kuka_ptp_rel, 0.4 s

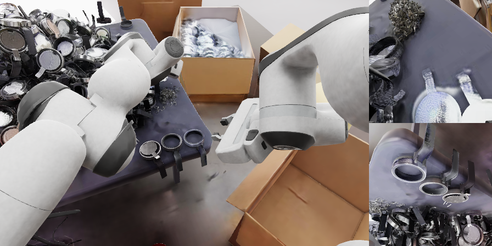R joints -52 -9 69 -153 111 135 84, 421 -116 185, 37 73 -57, -89 46 0, 44. L joints -31 77 30 -52 14 146 14, 836 129 54, 55 39 -74, 0 -88 -47, 77. Camera 32 -32 696, 62 2 -78, 2 -100 -1

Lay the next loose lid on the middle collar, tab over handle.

R: GRIP(44.8)
L: PTP_REL {A1 -0.01, A2 0.07, A3 0.05, A4 0.12, A5 -0.11, A6 -0.11, A7 0.07}
L: GRIP(76.8)
